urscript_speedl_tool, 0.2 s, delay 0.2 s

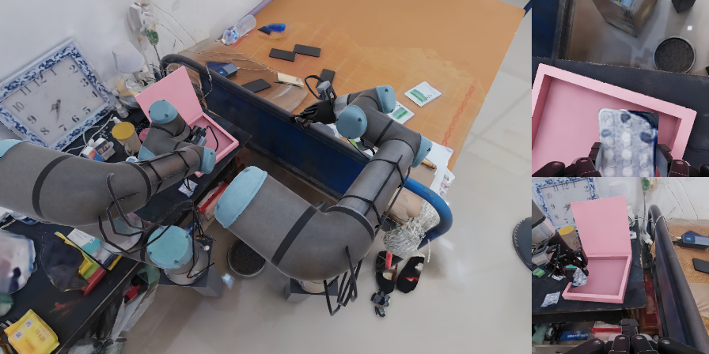R 108 776 629, -70 65 30, 52 18 83, 1. L -256 978 626, 12 98 17, -46 21 -87, 59. Camera 1042, 1 88 47, 100 -2 0

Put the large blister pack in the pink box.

speedl(in_tool([0.000, 0.000, 0.000, 0.00, 0.00, 0.00]), a=5) # right
rq_move(254) # right
speedl(in_tool([-0.014, -0.060, 0.020, 0.06, 0.03, 0.17]), a=5) # left
rq_move(198) # left
